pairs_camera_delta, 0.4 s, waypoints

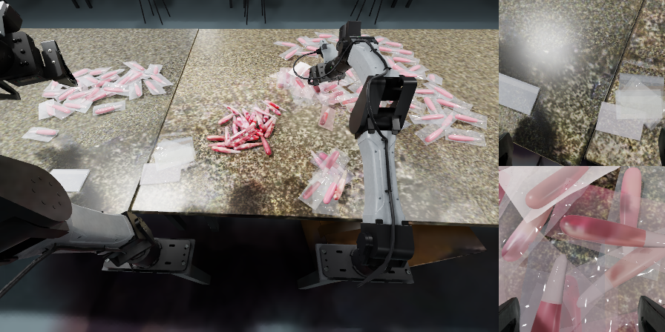R 276 -345 819, -20 -6 98, 95 -28 17, 78. L -389 -150 387, -16 9 98, 93 -31 18, 98. Camera 548, -2 -55 -83

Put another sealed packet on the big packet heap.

R: position x=-22 y=+85 z=-123 rotation rx=-2.9 ry=+4.0 rz=+6.9 grip=+1 | L: position x=+0 y=+0 z=+0 grip=+1
